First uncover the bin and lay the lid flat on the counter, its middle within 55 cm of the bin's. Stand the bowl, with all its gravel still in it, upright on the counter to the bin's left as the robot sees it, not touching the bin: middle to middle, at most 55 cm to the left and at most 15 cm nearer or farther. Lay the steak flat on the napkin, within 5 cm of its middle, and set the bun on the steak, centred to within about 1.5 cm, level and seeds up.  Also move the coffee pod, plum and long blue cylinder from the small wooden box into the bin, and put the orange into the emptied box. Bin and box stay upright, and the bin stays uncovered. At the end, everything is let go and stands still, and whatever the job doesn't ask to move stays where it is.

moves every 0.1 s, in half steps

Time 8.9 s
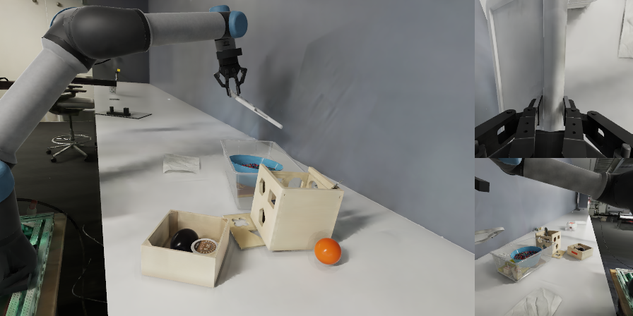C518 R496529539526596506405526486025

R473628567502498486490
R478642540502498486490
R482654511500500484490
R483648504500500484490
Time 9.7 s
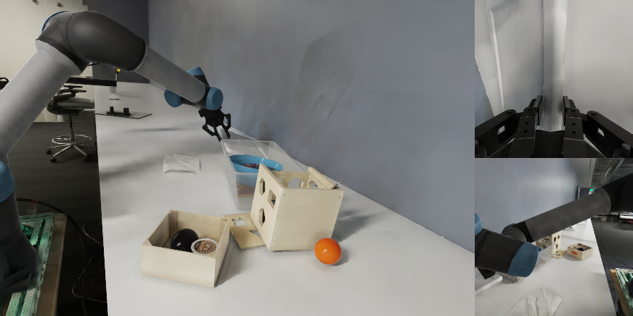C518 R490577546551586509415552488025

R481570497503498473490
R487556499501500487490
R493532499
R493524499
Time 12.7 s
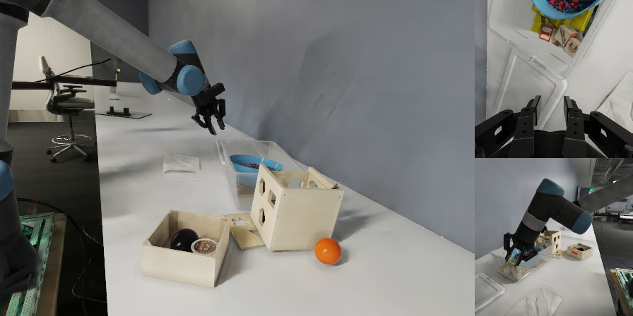C518 R486555496539588527431547445030

R558482359492458509500
R558482359492458509500
R558480359492458509500
R558480359492458509500
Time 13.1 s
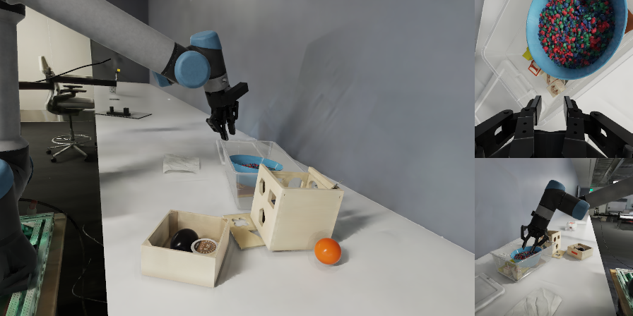C518 R496553470525592531447540425030

R557482361493458507500
R558480359493460507500
R558482359493458507500
R560484360492458509500
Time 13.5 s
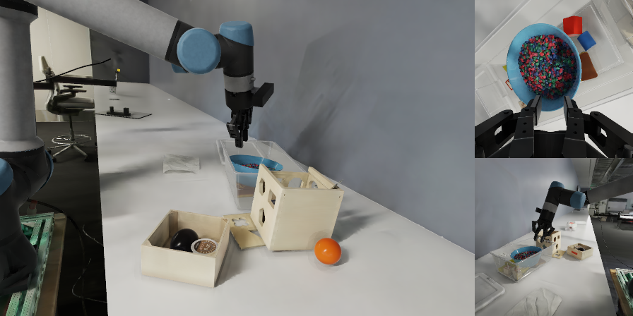C518 R506551445511594531466533412030

R546508399495468506500
R536530435496478504500
R518528476499490501500
R511510488
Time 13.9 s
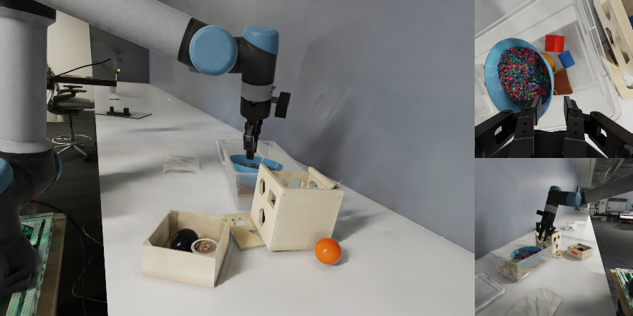C518 R512555434503595530478530407030

R503496497
R503496497
R503496497
R503496497
R501496499
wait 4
R505528510
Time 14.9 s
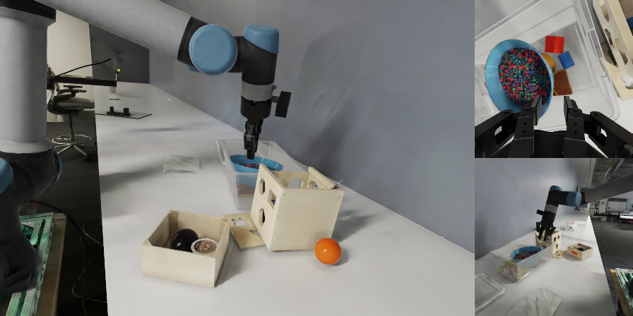C518 R512555434504595530478530407030

R507556519502502504500
R507574525
R503574524
R498560520
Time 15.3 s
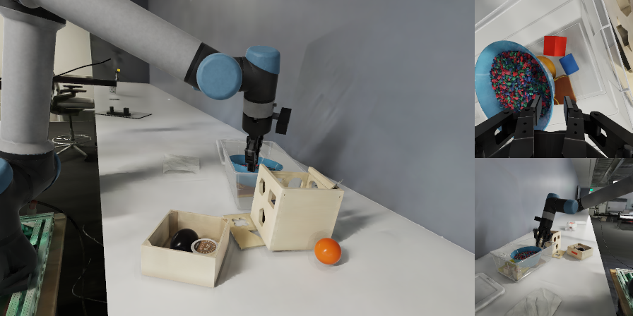C518 R514566437503595531476531408030

R497548516
R495526509
R496516504
R495504503500498500470
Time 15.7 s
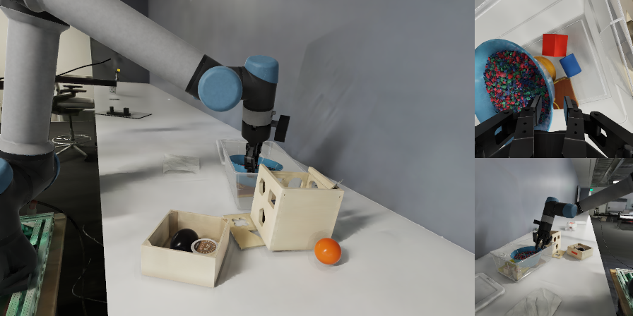C518 R514569439503595531477531408029

R495500503500498500470
R496500502499500501472
R497502503499500501488
R497504503
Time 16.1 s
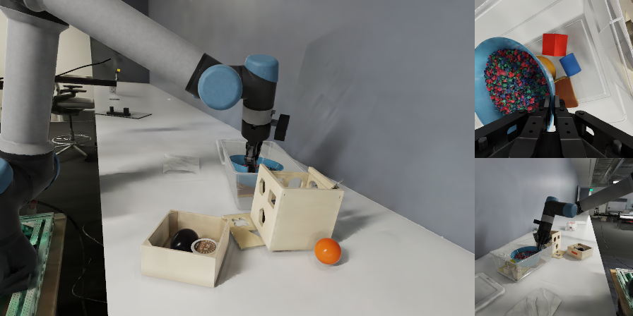C518 R514569438503595530477530408004

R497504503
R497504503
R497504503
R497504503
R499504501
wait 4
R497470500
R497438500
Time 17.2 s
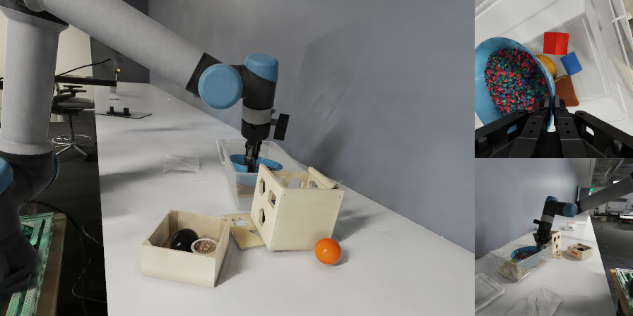C518 R513567439502595530477530407004

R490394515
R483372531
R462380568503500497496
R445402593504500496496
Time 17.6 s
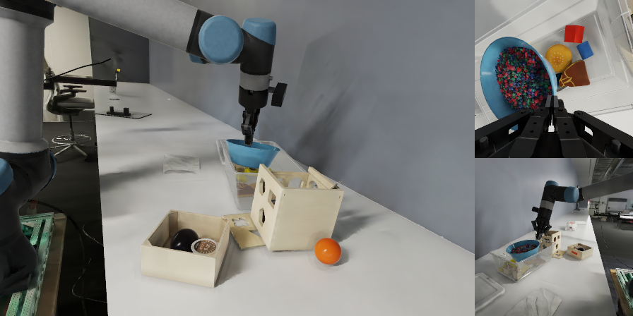C518 R508548447502595531477530408002

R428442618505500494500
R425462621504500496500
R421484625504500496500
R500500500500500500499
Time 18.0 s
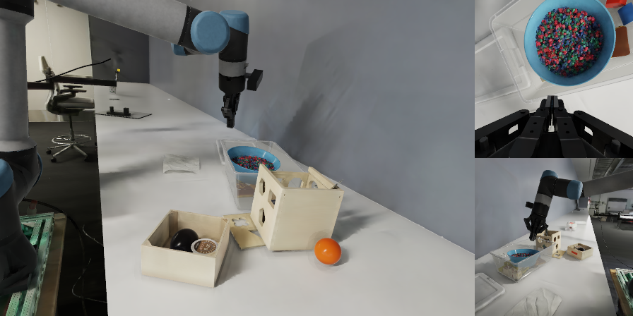C518 R495543467503594533478533408002

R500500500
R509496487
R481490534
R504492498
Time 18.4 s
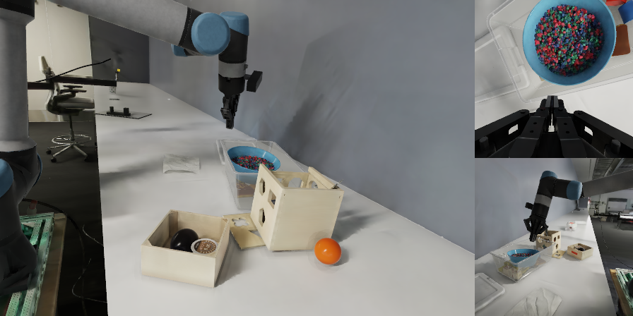C518 R495544466503595532477532408002

R504492498
R530504478507484498529
R557514460510468498529
R592532432517446499527
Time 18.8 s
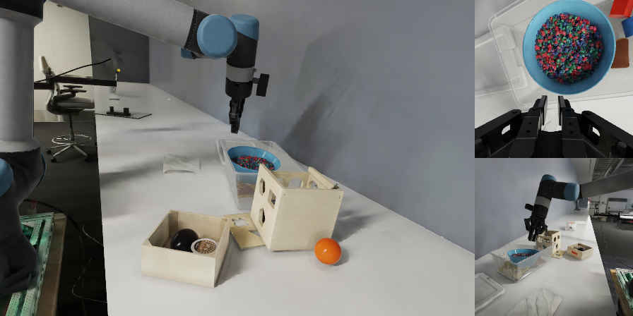C518 R502546462499593536490536407022

R609540423518436500514
R621546412521428500500
R621546412521428497500
R600538423518440497500
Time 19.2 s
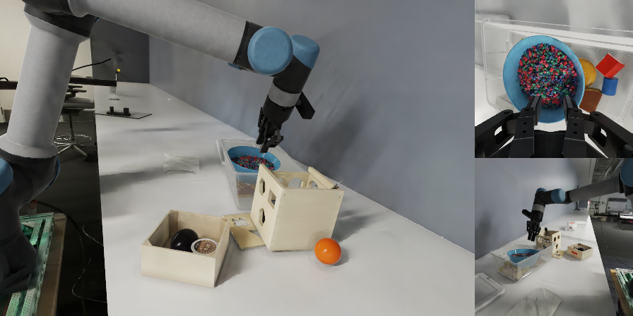C518 R522554447481588543530547417030

R580530440514454499500
R542514468507476501500
R519504485503492500500
R503498497
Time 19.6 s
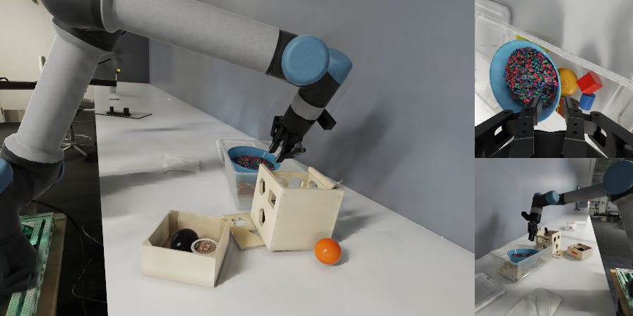C518 R529557441474586544542551425030

R503496497
R503496497
R503496497
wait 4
R495526509
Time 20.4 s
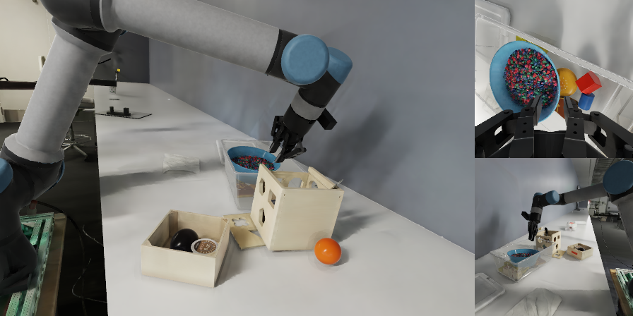C518 R530557441474586544542551425030

R490556520
R485576526499498501500
R485576526
R486560522
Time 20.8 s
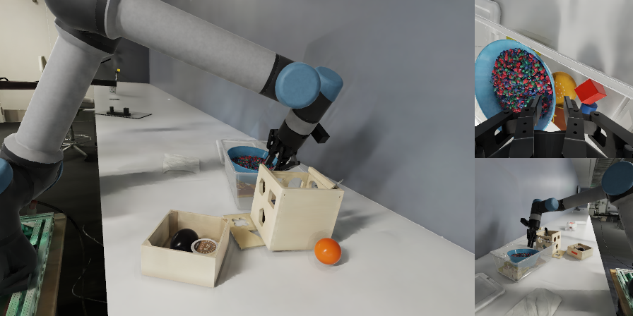C518 R528569445474586543542551425030

R487546518
R491526510
R495516506
R496506504500500503470
